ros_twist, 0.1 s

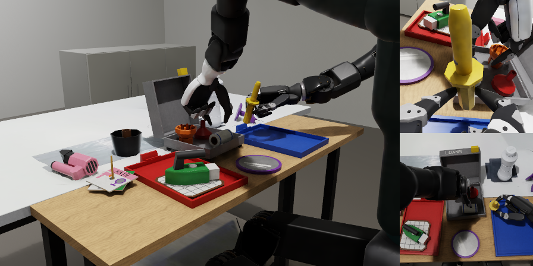R 451 -84 101, 9 91 -42, 97 2 25, 19, tips 20 73 204, 16 114 201, 3 69 135, -20 76 137, -43 84 138. L 487 9 79, -24 -33 -91, 96 7 -28, 45, tips 6 82 186, 9 147 182, 20 97 133, 42 104 129, 65 111 125. Camera -164 746 349, 67 -68 -29, -72 -70 0

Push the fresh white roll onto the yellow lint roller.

right_twist: {linear: {x: 0.003, y: -0.010, z: -0.005}, angular: {x: 0.10, y: 0.08, z: -0.13}}
right_gripper: {position: 0.000}
right_thumb: {thumb_x: 0.000, thumb_y: 0.000, thumb_z: 0.000}
right_index: {index_x: 0.000, index_y: 0.000, index_z: 0.000}
right_middle: {middle_x: 0.000, middle_y: 0.000, middle_z: 0.000}
right_ring: {ring_x: 0.000, ring_y: 0.000, ring_z: 0.000}
right_little: {little_x: 0.000, little_y: 0.000, little_z: 0.000}
left_twist: {linear: {x: 0.003, y: -0.015, z: -0.035}, angular: {x: 0.10, y: -0.01, z: -0.01}}
left_gripper: {position: 0.051}
left_thumb: {thumb_x: 0.000, thumb_y: 0.000, thumb_z: 0.000}
left_index: {index_x: 0.000, index_y: 0.000, index_z: 0.000}
left_middle: {middle_x: 0.000, middle_y: 0.000, middle_z: 0.000}
left_ring: {ring_x: 0.000, ring_y: 0.000, ring_z: 0.000}
left_little: {little_x: 0.000, little_y: 0.000, little_z: 0.000}
